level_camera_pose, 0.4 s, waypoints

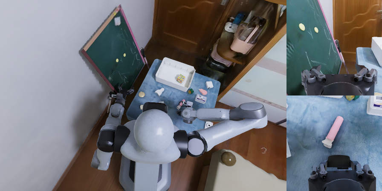R 330 1255 478, 9 93 36, 97 0 -23, 60. L -120 1164 713, 23 28 93, 97 0 -23, 90. Camera 1289, 1 89 46, 100 -1 0
R582814369509593536597500477060 L470791428523528593597500477090

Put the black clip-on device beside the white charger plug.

R593796385514593535593500464019
